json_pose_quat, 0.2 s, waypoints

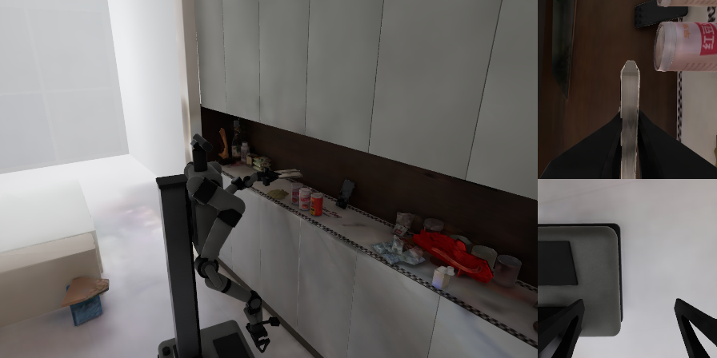R 180 -271 -429, 8 0 -100, 0 -100 0, 89. L 563 301 157, 95 -30 0, 0 -1 -100, 12. Base. Camera -306 -1449 849, 39 85 -34, 91 -42 0
{"right": {"position": [0.180, -0.271, -0.429], "rotation": [0.002, 0.999, -0.001, 0.038], "gripper": 0.089}, "left": {"position": [0.563, 0.301, 0.157], "rotation": [0.417, -0.419, 0.568, -0.572], "gripper": 0.012}, "base": [0.000, 0.000, 0.000]}

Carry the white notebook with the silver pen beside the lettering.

{"right": {"position": [0.180, -0.271, -0.428], "rotation": [0.005, 0.999, 0.001, 0.042]}, "left": {"rotation": [0.418, -0.418, 0.568, -0.573], "gripper": 0.000}, "base": [-0.012, -0.016, -0.019]}
